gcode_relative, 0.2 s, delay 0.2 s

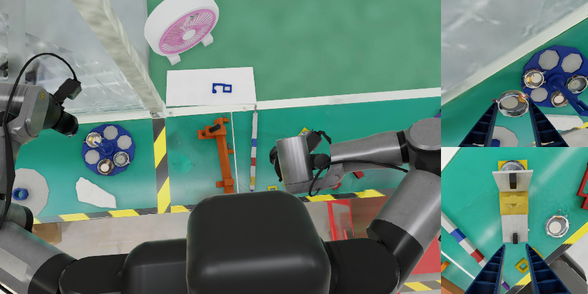R 239 -198 73, 12 -12 -98, -69 -72 0, 30. L 399 419 105, 3 -1 -100, -50 -86 -1, 44. Camera 129 3 1147, 17 -1 -99, -8 -100 0

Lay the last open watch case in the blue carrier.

T1 G91 G1 X0.0 Y0.0 Z0.0 A0.0 B0.0 C0.0 S30.1
T2 G91 G1 X1.4 Y-37.0 Z-26.4 A-0.4 B-0.1 C3.2 S0.0
